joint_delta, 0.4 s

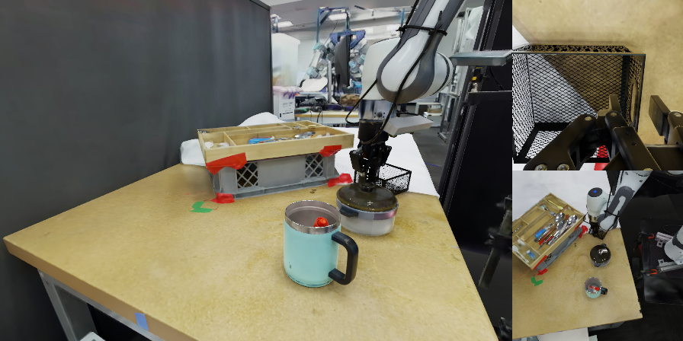R joints -15 28 2 -134 -1 162 11, 495 -109 46, 1 1 -100, 40 92 1, 34. Camera 326 580 313, 60 -72 -34, -78 -63 -4

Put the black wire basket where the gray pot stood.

R499496501497500499500466
